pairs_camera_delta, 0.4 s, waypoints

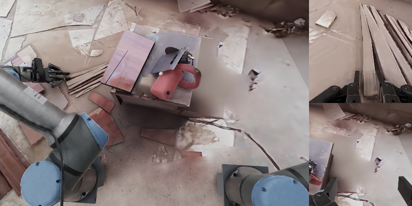R 383 -176 374, 4 -23 97, 100 2 -4, 87. L -466 -144 1042, 75 -6 66, 32 90 -29, 25. Camera 959, -4 -29 -96

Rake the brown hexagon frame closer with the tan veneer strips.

R: grip=+1 | L: position x=+1 y=+0 z=+0 rotation rx=+0.0 ry=+0.0 rz=+0.0 grip=-25
